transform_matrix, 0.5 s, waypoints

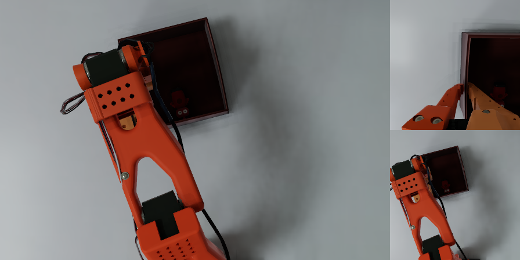R 236 111 44, 0 1 -100, 30 -95 -1, 3. Camera 172 42 577, 4 -4 -100, 4 -100 4
matrix: 0.953 0.302 0.003 0.236 0.301 -0.953 0.008 0.111 0.006 -0.007 -1.000 0.044; gripper: 0.003

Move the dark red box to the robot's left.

matrix: 0.910 0.414 0.026 0.214 0.413 -0.910 0.025 0.145 0.034 -0.012 -0.999 0.073; gripper: 0.000
